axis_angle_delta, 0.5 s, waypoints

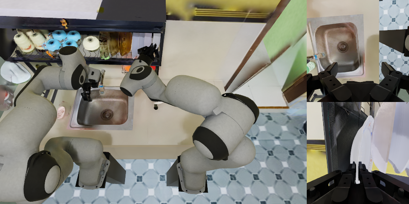R 547 -31 664, 94 -35 -1, 35 94 2, 4. L 328 309 494, 0 0 -100, -100 1 0, 85. Camera -172 -46 1312, 49 0 -87, 4 -100 2

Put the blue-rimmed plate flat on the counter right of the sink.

right position: -19.8 0.1 0.0; rotation: 0.70 0.37 -0.60 0.2; gripper: 0.0
